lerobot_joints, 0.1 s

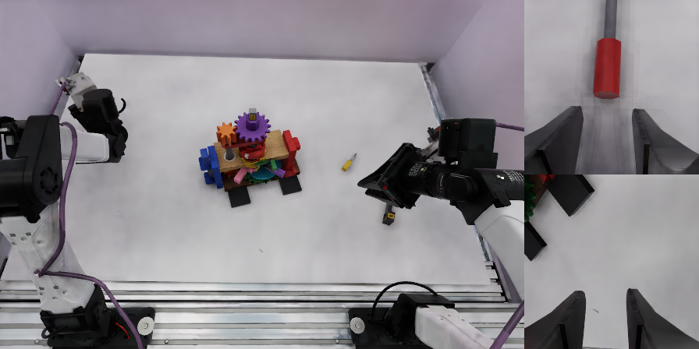R joints -2 63 50 -44 -19 40, 258 -236 156, 52 30 -80, -43 -71 -55, 23. L joints 4 124 62 38 -37 -15, 509 436 34, 68 65 -33, 69 -72 0, 29. Camera -2 3 704, 46 -3 -89, 0 -100 3
{"right_j1.pos": -1.8, "right_j2.pos": 63.1, "right_j3.pos": 50.0, "right_j4.pos": -43.9, "right_j5.pos": -18.8, "right_j6.pos": 40.2, "right_grip.pos": 27, "left_j1.pos": 3.7, "left_j2.pos": 123.8, "left_j3.pos": 61.6, "left_j4.pos": 37.9, "left_j5.pos": -37.0, "left_j6.pos": -15.1, "left_grip.pos": 34}

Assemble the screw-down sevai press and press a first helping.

{"right_j1.pos": -4.5, "right_j2.pos": 72.6, "right_j3.pos": 57.6, "right_j4.pos": -55.7, "right_j5.pos": -12.1, "right_j6.pos": 29.0, "right_grip.pos": 28, "left_j1.pos": 3.7, "left_j2.pos": 123.8, "left_j3.pos": 61.6, "left_j4.pos": 37.9, "left_j5.pos": -37.0, "left_j6.pos": -15.1, "left_grip.pos": 34}
